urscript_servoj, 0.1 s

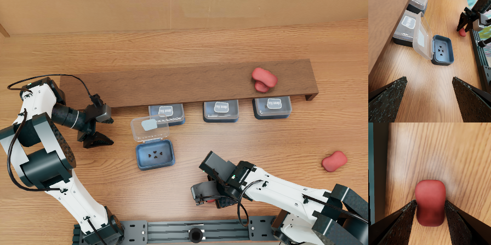R joints 52 81 33 -35 -9 -52, 112 -67 14, -6 18 -98, 97 24 -1, 50. L joints 24 121 85 -85 39 109, 303 268 94, -12 -73 -67, -94 -14 32, 81. Camera 20 36 903, 35 -1 -94, -3 -100 -1
servoj([0.9154, 1.4192, 0.5743, -0.6163, -0.1652, -0.9044]) # right
rq_move(112) # right
servoj([0.4119, 2.1169, 1.4901, -1.4885, 0.6742, 1.8975]) # left
rq_move(26) # left

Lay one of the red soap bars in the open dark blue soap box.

rq_move(134) # right
rq_move(28) # left
